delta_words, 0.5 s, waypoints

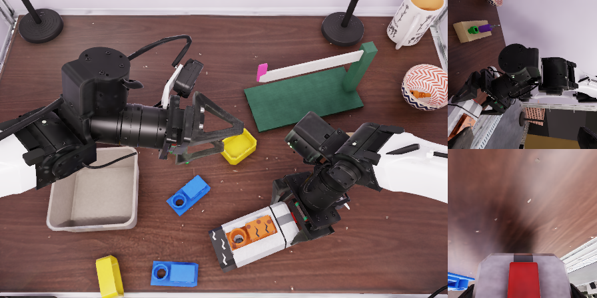R 120 657 160, -39 88 -28, 41 -10 -91, 75. L 3 456 235, 96 26 0, 26 -95 -18, 94. Camera 723, 0 90 43, 100 0 0

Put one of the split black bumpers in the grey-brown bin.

R right 50 up 54 away 8 tipaway 8 cw 2 tipleft 9 close 41 L right 12 near 90 tipaway 44 cw 10 tipleft 27 open 1
